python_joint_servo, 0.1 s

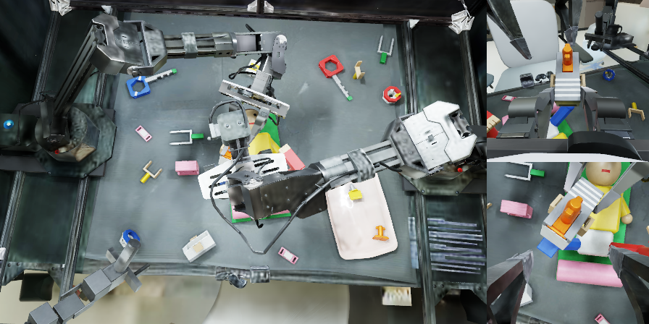R joints 22 35 -48 -30 103 89, -107 40 233, 48 15 -87, 30 -95 0, 69. L joints 18 39 -24 -58 116 -60, -38 40 191, -89 31 -33, 33 94 -1, 31. Camera -292 25 909, 28 0 -96, 5 -100 1
right.servo_j([0.392, 0.609, -0.831, -0.532, 1.805, 1.557])
right.gripper.move(0.069)
left.servo_j([0.312, 0.685, -0.419, -1.013, 2.016, -1.041])
left.gripper.move(0.031)

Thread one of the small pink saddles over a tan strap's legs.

right.gripper.move(0.071)
left.servo_j([0.312, 0.685, -0.414, -1.008, 2.011, -1.031])
left.gripper.move(0.000)
